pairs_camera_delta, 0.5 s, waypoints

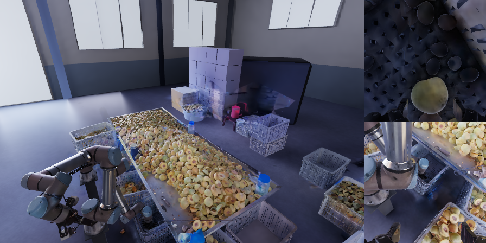R -512 545 975, 29 63 71, 93 -2 -36, 87. L -305 1014 1729, -1 81 58, -100 -5 6, 69. Camera 1685, 0 -91 -41

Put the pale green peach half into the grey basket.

R: grip=+1 | L: position x=-2 y=-37 z=-18 rotation rx=+0.3 ry=+2.3 rz=+2.0 grip=-1
